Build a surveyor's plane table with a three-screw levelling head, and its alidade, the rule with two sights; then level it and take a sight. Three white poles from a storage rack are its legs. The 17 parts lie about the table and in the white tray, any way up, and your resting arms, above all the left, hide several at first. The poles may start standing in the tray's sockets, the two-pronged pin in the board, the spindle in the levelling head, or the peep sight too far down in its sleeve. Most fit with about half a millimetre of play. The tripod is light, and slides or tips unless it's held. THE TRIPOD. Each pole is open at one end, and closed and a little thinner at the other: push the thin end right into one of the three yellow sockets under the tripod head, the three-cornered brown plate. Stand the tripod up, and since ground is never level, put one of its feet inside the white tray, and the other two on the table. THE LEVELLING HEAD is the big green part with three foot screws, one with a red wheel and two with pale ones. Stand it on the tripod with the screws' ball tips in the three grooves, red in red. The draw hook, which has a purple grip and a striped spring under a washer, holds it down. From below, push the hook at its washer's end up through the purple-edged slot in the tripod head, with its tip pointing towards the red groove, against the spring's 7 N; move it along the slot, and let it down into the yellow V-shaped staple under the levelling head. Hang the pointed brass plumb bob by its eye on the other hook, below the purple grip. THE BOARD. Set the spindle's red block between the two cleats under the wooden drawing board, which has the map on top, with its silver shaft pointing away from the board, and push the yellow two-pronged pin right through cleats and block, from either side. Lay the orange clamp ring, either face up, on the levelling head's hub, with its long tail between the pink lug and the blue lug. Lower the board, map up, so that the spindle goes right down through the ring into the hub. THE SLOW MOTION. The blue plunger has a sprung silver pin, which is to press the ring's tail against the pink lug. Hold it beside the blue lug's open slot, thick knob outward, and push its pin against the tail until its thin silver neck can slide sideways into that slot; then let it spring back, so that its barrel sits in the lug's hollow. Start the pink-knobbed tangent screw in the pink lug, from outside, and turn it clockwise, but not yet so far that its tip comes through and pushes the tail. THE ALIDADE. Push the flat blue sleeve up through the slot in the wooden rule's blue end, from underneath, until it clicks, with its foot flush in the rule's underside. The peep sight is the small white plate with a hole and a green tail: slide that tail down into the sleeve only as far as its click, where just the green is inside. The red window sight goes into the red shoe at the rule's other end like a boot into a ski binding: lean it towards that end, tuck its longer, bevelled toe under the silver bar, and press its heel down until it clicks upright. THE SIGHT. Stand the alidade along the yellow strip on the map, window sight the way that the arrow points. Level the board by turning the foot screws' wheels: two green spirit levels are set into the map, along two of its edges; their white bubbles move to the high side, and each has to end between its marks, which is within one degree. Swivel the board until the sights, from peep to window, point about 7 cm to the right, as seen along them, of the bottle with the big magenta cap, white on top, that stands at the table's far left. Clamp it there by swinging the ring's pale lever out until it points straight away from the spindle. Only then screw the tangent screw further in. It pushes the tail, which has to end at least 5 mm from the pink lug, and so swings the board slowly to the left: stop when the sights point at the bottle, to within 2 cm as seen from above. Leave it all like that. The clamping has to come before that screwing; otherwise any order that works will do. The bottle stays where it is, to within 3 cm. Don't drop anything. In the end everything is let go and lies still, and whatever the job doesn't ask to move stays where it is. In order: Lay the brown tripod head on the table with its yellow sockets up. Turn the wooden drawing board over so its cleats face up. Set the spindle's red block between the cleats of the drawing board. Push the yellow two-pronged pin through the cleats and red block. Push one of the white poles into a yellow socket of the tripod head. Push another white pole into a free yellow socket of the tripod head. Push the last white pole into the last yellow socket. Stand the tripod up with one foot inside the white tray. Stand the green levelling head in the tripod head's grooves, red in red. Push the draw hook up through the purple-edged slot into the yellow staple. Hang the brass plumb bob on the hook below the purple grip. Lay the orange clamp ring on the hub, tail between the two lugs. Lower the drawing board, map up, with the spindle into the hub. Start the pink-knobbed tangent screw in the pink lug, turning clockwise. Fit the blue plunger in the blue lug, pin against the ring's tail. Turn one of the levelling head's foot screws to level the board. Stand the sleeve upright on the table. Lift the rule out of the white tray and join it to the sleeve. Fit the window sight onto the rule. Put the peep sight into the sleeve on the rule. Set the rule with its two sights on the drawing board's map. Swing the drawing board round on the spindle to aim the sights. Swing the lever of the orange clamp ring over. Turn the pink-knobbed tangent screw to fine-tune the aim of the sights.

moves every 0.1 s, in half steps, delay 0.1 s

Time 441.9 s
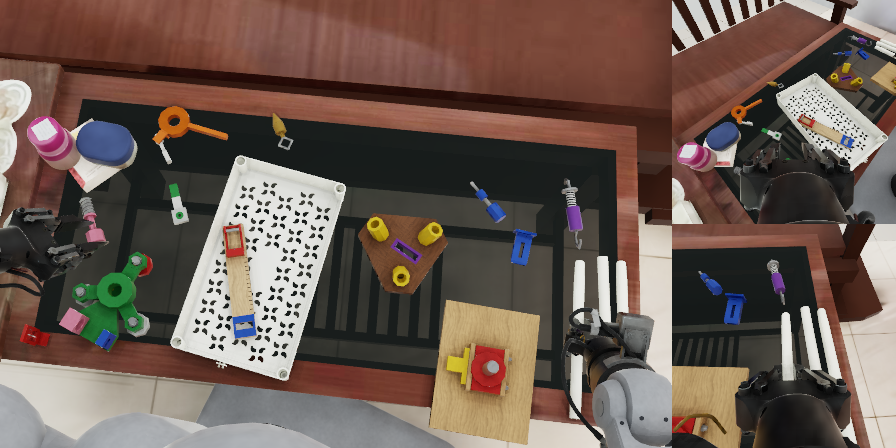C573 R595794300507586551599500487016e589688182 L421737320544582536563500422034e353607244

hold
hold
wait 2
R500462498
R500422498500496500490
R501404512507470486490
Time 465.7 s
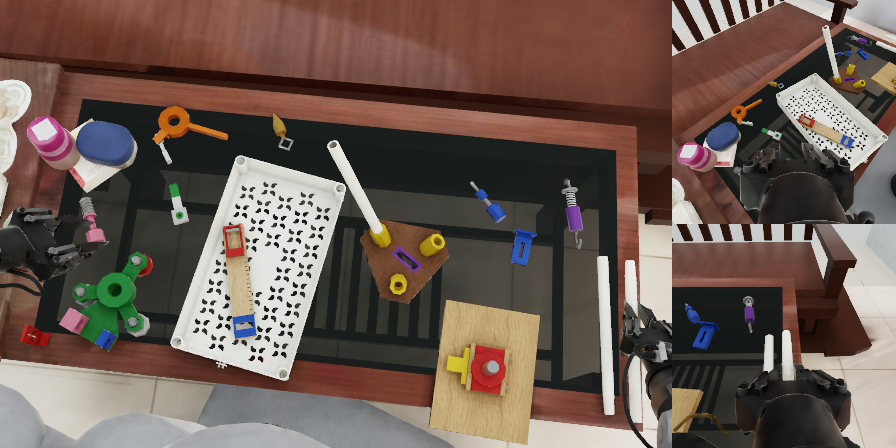C573 R614786305504571570599504490016e589687178 L421737320544582536563500422034e353607244

R496472443492532550490
R464474458490534550490
R423472474489532552490
R414472481486534551490
R395468492486534551490e480506478
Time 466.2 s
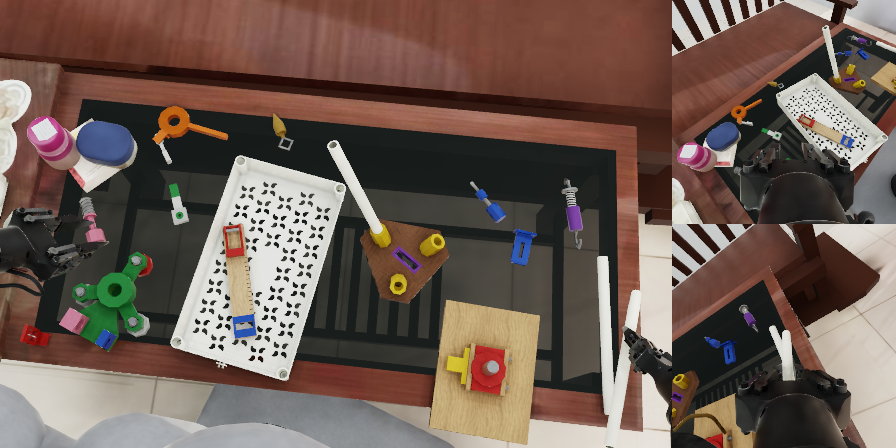C573 R606779293490577564579545458016e587684168 L421737320544582536563500422034e353607244

R385470496484534550490e481506484
R378474498481530546490
R369472505482530544490
R371472511483528539490e476520502
R372472516483528537490e490512509
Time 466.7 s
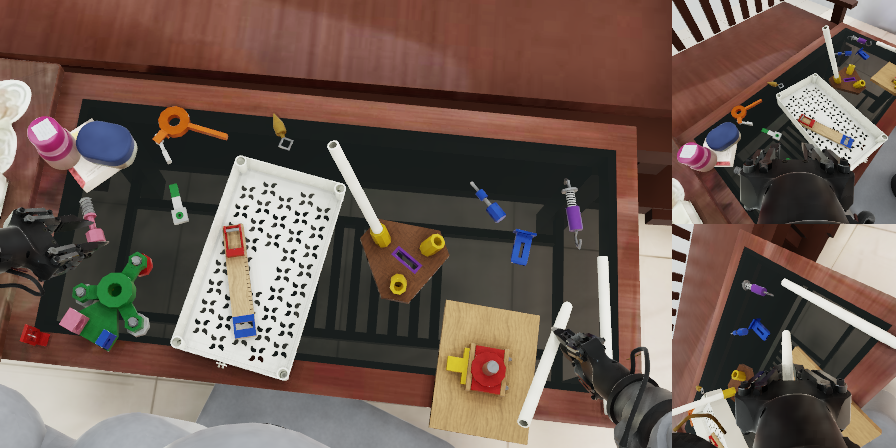C573 R576773292475579556535561429016e577690166 L421737320544582536563500422034e353607244

R372478514481524532490
R367476522483522529490
R368478526485520529490
R371478529486518526490
R375482528485516522490
